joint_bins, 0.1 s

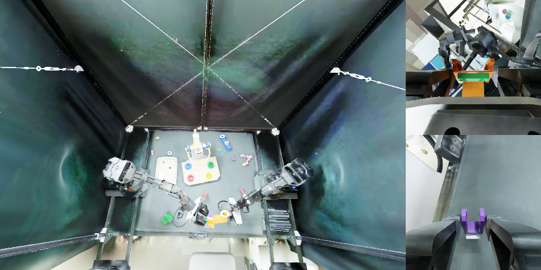R joints 32 -5 51 94 0 -66, -212 -142 74, -37 57 -74, 93 19 -33, 23. L joints -15 6 16 93 -26 50, -235 -36 261, -63 -68 -36, 68 -28 -68, 47. Camera -218 19 1240, 44 -2 -90, 1 -100 2

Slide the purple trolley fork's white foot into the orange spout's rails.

111 128 126 120 152 122 0 128 128 128 127 128 129 12
